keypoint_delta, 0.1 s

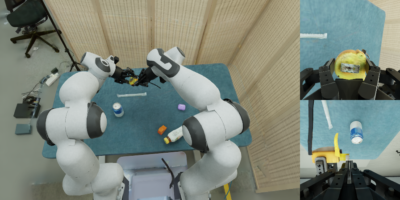R -82 904 638, -71 70 -8, 10 -1 -99, 2. L -120 943 693, 70 71 9, 70 -71 10, 57. Camera 1204, -1 87 50, 100 1 0

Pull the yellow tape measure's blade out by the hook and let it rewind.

R500499510502501494502502503 L500500500472528496528472504
